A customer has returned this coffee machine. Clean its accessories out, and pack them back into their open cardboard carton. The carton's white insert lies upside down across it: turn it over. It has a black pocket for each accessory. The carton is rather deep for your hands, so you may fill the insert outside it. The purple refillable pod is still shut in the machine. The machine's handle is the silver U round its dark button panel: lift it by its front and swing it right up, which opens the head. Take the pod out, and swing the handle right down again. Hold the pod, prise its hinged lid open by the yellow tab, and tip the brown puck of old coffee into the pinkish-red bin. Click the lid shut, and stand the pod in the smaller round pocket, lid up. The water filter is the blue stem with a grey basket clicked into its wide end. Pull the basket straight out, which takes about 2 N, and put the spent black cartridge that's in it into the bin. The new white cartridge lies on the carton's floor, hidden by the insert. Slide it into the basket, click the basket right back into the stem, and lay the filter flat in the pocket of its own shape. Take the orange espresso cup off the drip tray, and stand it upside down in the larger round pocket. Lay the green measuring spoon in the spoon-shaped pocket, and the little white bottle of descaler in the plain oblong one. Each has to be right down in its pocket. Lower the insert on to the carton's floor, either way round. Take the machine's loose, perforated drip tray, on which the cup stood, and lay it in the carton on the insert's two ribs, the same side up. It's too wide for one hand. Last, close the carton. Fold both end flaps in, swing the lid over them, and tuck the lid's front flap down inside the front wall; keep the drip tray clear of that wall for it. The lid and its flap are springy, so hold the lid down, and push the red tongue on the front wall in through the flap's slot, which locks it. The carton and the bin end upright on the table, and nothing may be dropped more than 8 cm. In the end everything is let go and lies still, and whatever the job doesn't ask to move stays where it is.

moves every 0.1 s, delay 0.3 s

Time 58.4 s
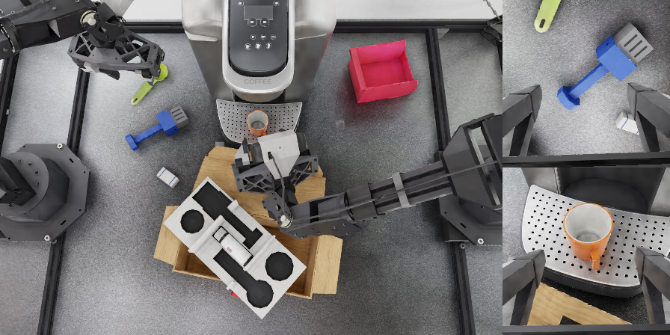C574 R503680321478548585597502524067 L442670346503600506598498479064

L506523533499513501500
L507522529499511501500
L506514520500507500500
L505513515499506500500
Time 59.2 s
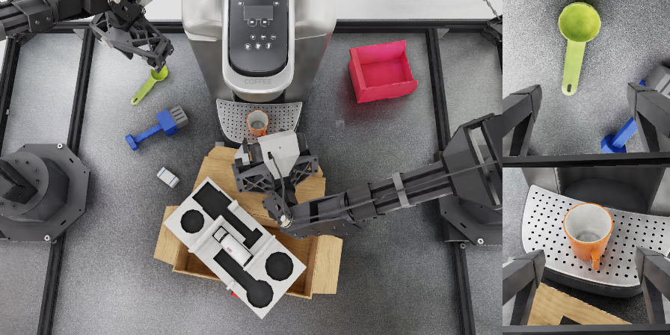C574 R503680321478548585597502524067 L442683361500600502588501452064

L505507509
L504507509500503499500
L503508509500503499500
L504509508499503500500
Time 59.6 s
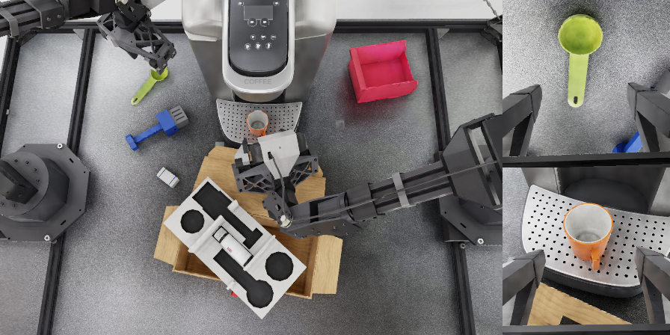C574 R503680321478548585597502524067 L443686363499600500584501446064

L504508508500502499500
L504505507
L504503506
L503502505
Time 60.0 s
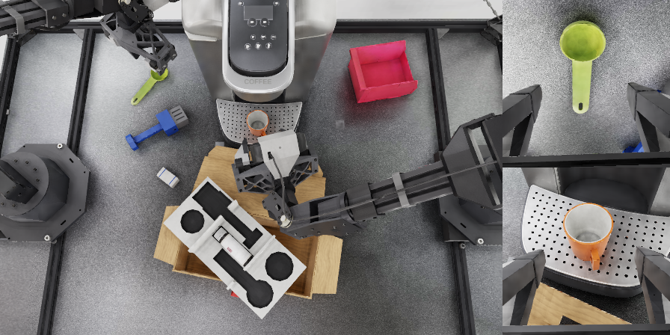C574 R503680321478548585597502524067 L443688364498600499581501442064

L503502505
L502501504
L502500503
L501500501
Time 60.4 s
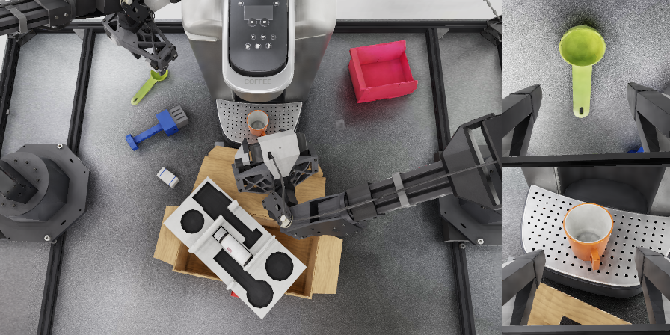C574 R503680321478548585597502524067 L443689365499600500581501442064

hold
hold
hold
R498503506 L501508501500502501500
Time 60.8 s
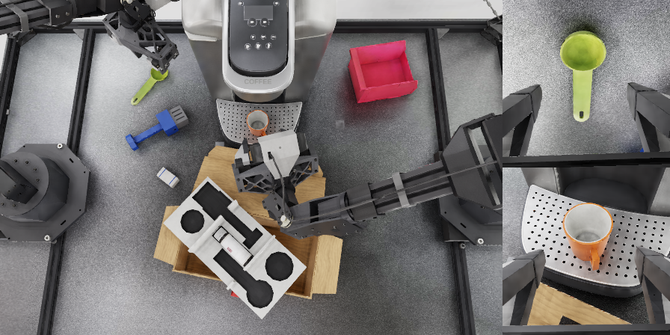C574 R503680321478548585597502524067 L444689365500600500582500442064

R497506512 L501516502500503501500
R495509519 L501523502500504500500
R495513522500499499500 L502526502500504500500
R495515519 L499525499499503501500
R496515515 L497523496
R497514511 L497520495
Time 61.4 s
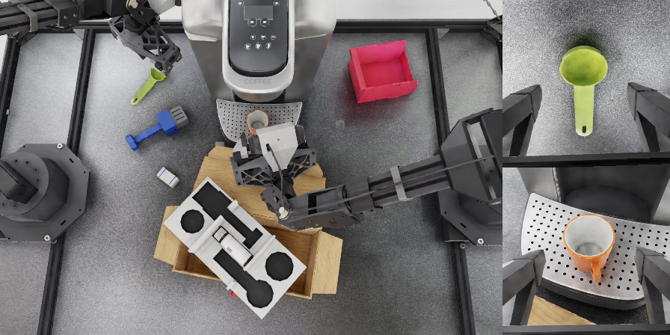C574 R501681326477548585597502525067 L445695367500600501579500439064

R497512510 L496520495
R497509507 L496514495
R498506504 L496508494
R498506500 L496505494
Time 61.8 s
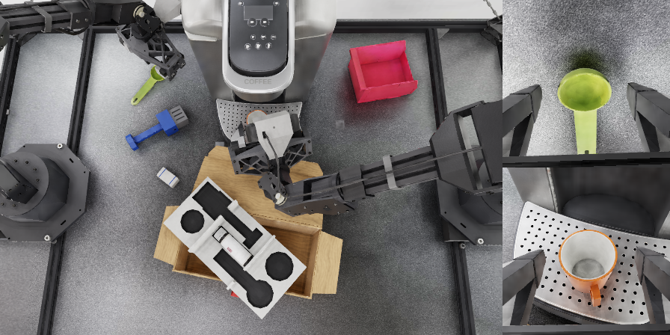C574 R500684331477548585597502525067 L445702368500600501579501438064

R498505499 L496504495
R498505499499499500466 L496503495499501501465
R498505499500500500466 L496503495499501501465
R499504499500500500479 L497502496499500501479
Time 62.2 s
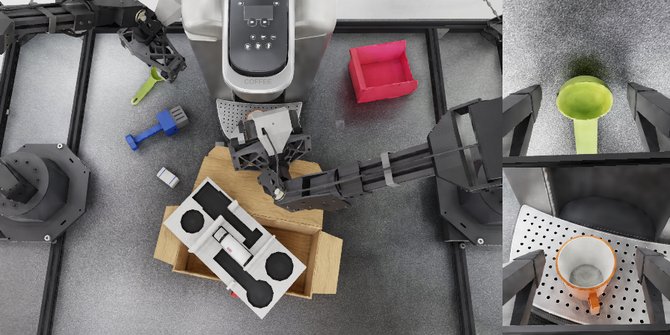C574 R500684332477548585597501525067 L445703368500600501578501438064

R499504500500500500489 L498501497500500500490
R499503499499500500489 L499501498500500500490
R500503499499500500489 L498501498500500500490
R501503499 L499501498
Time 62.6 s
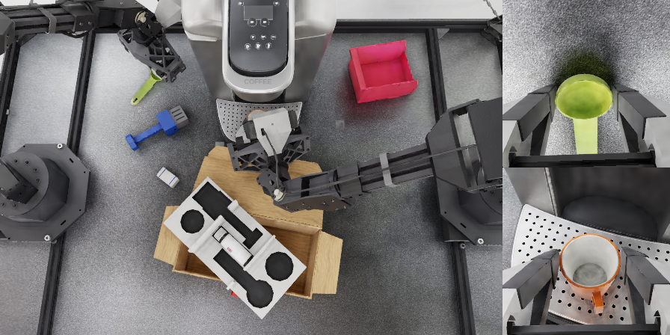C574 R500685332477548585597502526045 L445704367500600500578501438041

R501503499 L499500498
R500503499 L499501498
R501503499
R501502499
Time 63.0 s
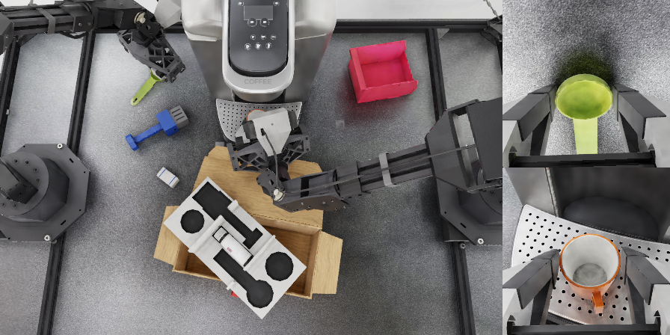C574 R500685332477548585597502526045 L445704367500600501578501438041

R501503499
R501495498 L499489499
R501487496 L499478499
R503475491 L496466492500501500490
R504465487 L496456488502502499490
R504455476 L490455474503505498490
R505452469 L486457462504508498490
R507450463502496502490 L489459454505512496490
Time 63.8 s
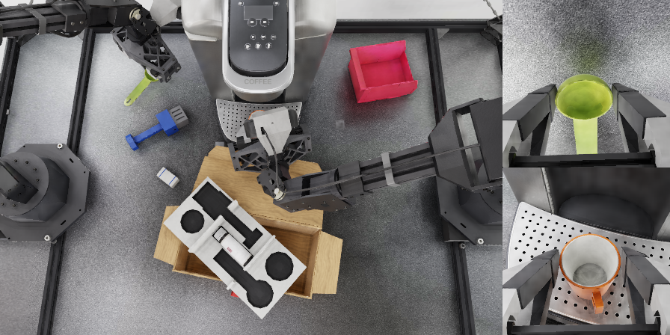C574 R501682331479550584597500524045 L442696363498600498578501437041

R508450461504492502490 L492461451506514495490
R508458468505488501490 L498469454505515496490
R508469476506486499490 L503475459505516496490
R506475485507487499490 L505480466504515496490
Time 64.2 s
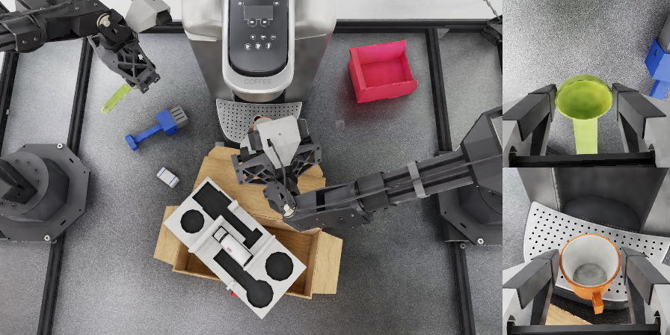C574 R503669319475549584596500528045 L436682348501600503570501429041

R506475486508485499490 L508482466503516496490
R506475482509482499490 L511483465503517497490
R505477485507485500490 L510487473502514497490
R506477483507484500490 L512488472502515497490
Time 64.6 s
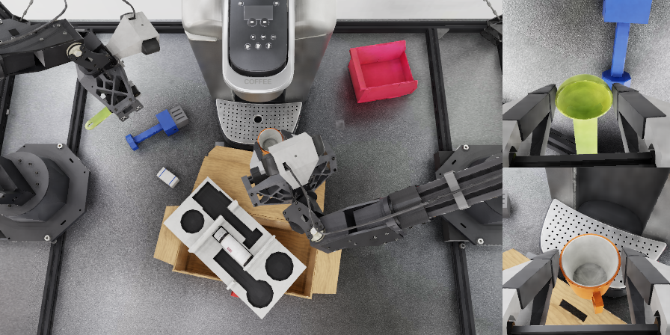C574 R506662312464544582590495542045 L437674335507600507556502417041

R507476482508482500490 L513487470502517498490
R505479486507486501490 L512490476502514498490
R506479484508486501490 L513490474502515498490
R507477482509483501490 L514489471501517498490
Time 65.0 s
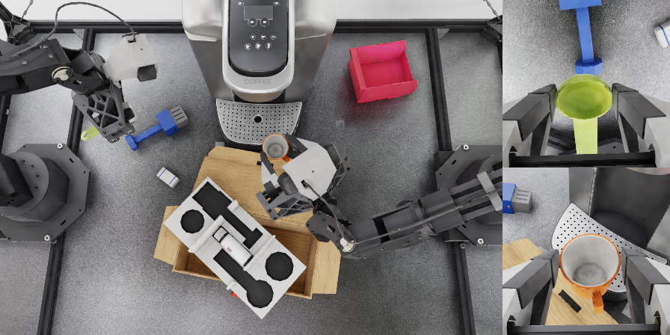C574 R508657307449539577581490558045 L440670324511599508540503408041

R506480485507486501490 L512490477501514499490
R506480483507486501490 L515489475501515499490
R507478481509484501490 L519487471501517498490
R506481485507487501490 L518487476501515498490
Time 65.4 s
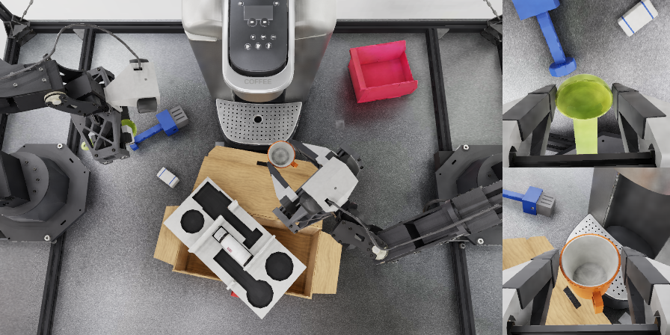C574 R509652301437533570570486570045 L443668315514599507522504403041

R506481483508486502490 L519486475501515498490
R507479481509484502490 L521485472501516498490
R506482483508486502490 L520487475501514499490
R506483484507487503490 L521487473500515499490
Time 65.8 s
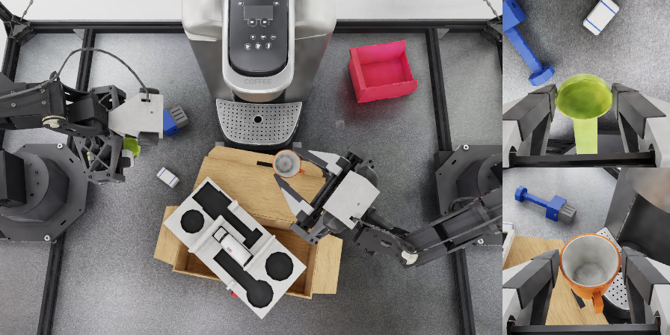C574 R511647296426528562558480579045 L446666307515599505506504400041

R507483484508487503490 L523487471500516500490
R507484485507489502490 L522488473500514500490
R505486488506491502490 L523488469500514500490
R504489491505493502490 L526487467501515500490
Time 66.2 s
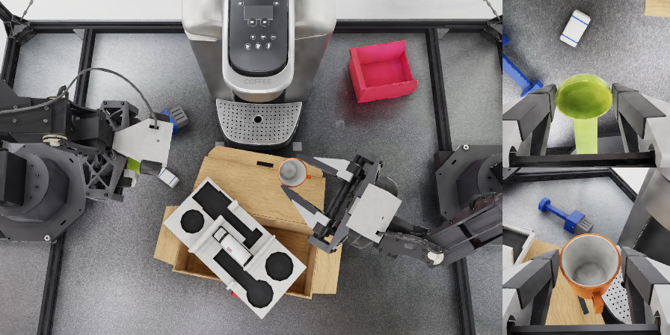C574 R513642290417522551546475585045 L451663297515599503487505401041

R504491493504494502490 L526488466501515500490
R503493494517493494490 L528488465501514500490
R502495496530492488490 L529489465500513500490
R501496497536491485490 L531489463500514500490
